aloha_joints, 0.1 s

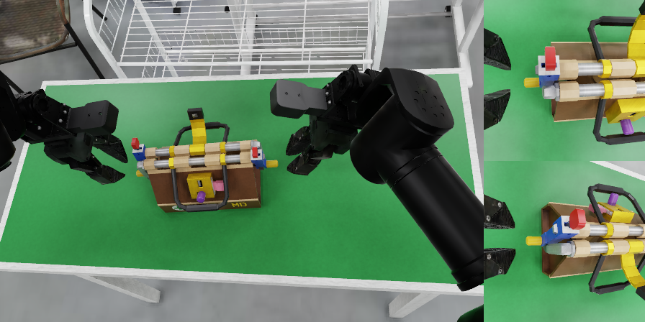R joints -49 -40 54 -86 -2 27 79, 505 -131 138, -6 51 -86, 99 11 -1, 23. L joints -91 53 -106 -104 34 44 -51, 478 206 141, 4 -24 -97, -100 -5 -3, 28. Camera 157 -198 915, 40 19 -90, 10 -98 -16
[-1.582, 0.930, -1.842, -1.817, 0.588, 0.775, -0.890, 0.29, -0.858, -0.695, 0.935, -1.496, -0.036, 0.471, 1.375, 0.24]

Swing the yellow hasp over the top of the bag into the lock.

[-1.631, 0.927, -1.874, -1.833, 0.510, 0.712, -0.954, 0.44, -0.878, -0.741, 0.909, -1.520, -0.054, 0.467, 1.412, 0.25]
